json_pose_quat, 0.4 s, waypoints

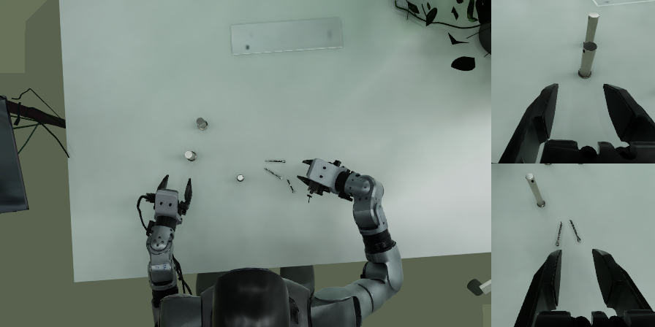R 270 -130 80, 29 69 -67, 91 -41 -2, 32. L 253 178 63, 86 -19 -48, -21 -98 1, 50. Camera 235 13 1113, 5 0 -100, -3 -100 0
{"right": {"position": [0.270, -0.130, 0.080], "rotation": [0.231, -0.768, -0.494, -0.336], "gripper": 0.032}, "left": {"position": [0.253, 0.178, 0.063], "rotation": [0.056, 0.854, -0.088, 0.509], "gripper": 0.050}}

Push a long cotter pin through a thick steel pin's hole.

{"right": {"position": [0.288, -0.104, 0.058], "rotation": [0.244, -0.731, -0.552, -0.320], "gripper": 0.026}, "left": {"position": [0.272, 0.160, 0.048], "rotation": [0.053, 0.845, -0.081, 0.526], "gripper": 0.046}}
